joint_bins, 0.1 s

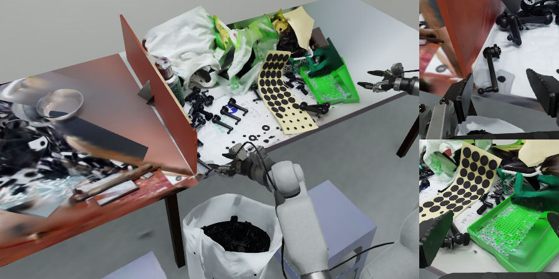R joints -76 51 54 118 44 -34 -13, 546 -346 156, 94 23 -25, 23 -97 -3, 100. L joints 50 -48 -18 -114 -68 40 -44, 608 334 74, 86 12 -50, 15 -99 2, 58. Camera 17 812 972, 55 -42 -72, -60 -80 0

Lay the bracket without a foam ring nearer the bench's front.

128 128 128 128 128 128 128 255 124 127 131 131 126 128 124 123
